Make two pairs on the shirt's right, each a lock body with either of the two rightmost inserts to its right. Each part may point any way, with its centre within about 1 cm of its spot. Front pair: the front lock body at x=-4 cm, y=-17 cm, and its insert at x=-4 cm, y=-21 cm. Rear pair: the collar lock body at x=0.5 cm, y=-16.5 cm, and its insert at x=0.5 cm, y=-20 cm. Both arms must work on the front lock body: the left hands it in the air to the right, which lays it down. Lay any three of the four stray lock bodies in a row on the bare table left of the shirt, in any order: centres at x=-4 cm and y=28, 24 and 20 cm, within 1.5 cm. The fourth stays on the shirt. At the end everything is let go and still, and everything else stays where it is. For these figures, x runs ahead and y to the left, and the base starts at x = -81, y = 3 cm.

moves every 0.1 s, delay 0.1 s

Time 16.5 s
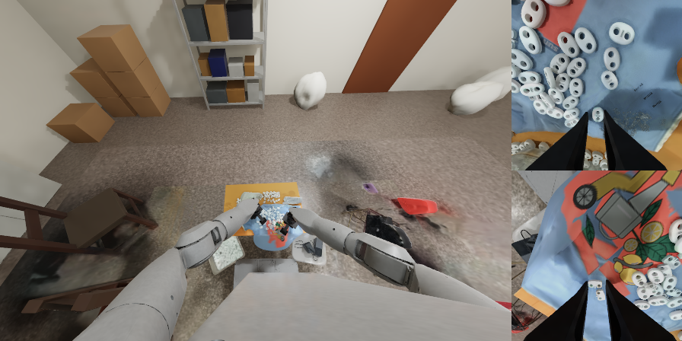C558 R550771307503600495421505561024e597643245 L489770322502600499425501434021e443643256 E500558

hold
hold
R500501499 L499501500
R500502498
R500502498 L500501499
R501502497 L500501499
R500500500 L500500500
R500500500
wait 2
L500501499
L499502498
L500502497
L500502498
L500502499
L500500500
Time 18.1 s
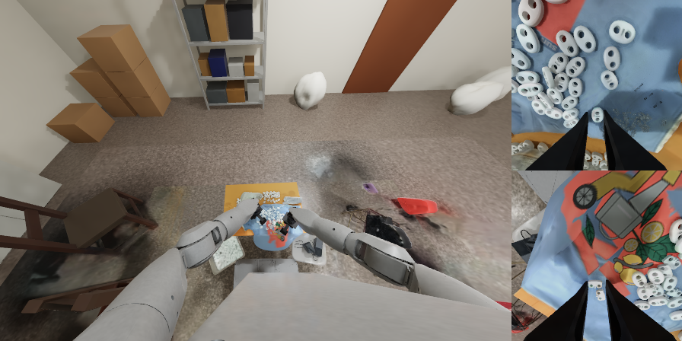C558 R550771307503600495421505561024e597643245 L489771322502600499425501434021e444643256 E500558

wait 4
R500499500 L500499499
R500499500500500500495 L500499499500500500495
R500499500500500500495 L499500499500500500495
R500499499500500500492 L499500499500500500492
R500499500500500500492 L500500499500500500493
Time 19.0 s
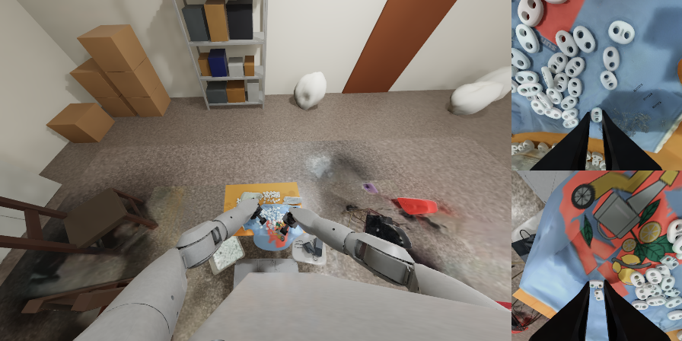C558 R550771307503600495421505561018e597643245 L489771322502600499425501434015e443643256 E500558

R499499500500500500493 L499500500500500500494
R499499501500500500493 L500500499500500500495
R499499500500500500495 L500500499500500500495
R500499500500500500495 L500500500500500500495
R500495500500500500506 L500496500499500500506
